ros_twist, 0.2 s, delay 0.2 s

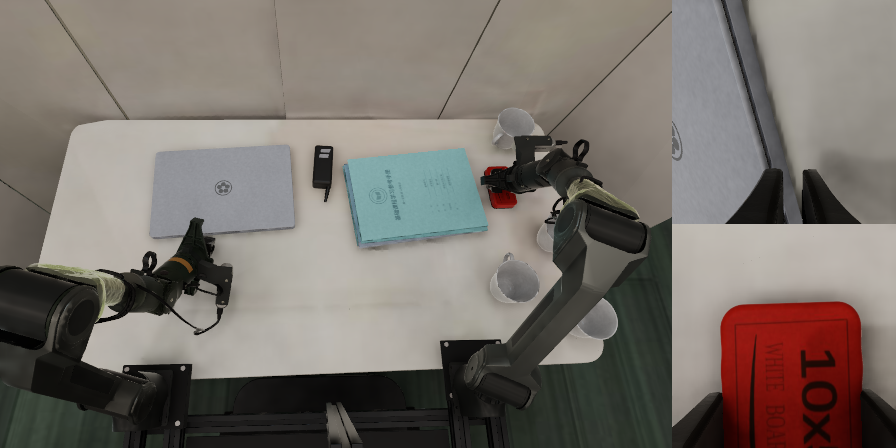R 445 -462 23, 37 2 -93, 2 -100 -1, 53. L 293 222 33, 67 -18 -72, -70 20 -69, 8. Camera -8 1 864, 38 -6 -92, -4 -100 5

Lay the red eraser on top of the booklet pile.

right_twist: {linear: {x: -0.003, y: -0.003, z: 0.161}, angular: {x: 0.00, y: 0.00, z: 0.00}}
right_gripper: {position: 0.044}
left_twist: {linear: {x: 0.000, y: 0.000, z: 0.000}, angular: {x: 0.00, y: 0.00, z: 0.00}}
left_gripper: {position: 0.008}
